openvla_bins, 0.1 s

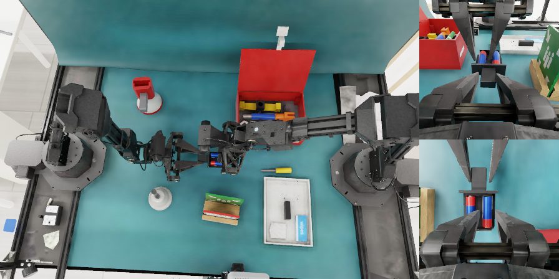R 35 46 946, -36 30 88, 5 -94 34, 23. L -29 60 955, 99 7 9, -4 94 -34, 21. Camera 988, 0 -34 -94

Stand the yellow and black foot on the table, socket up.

129 121 114 130 126 126 103 128 128 128 128 128 128 24
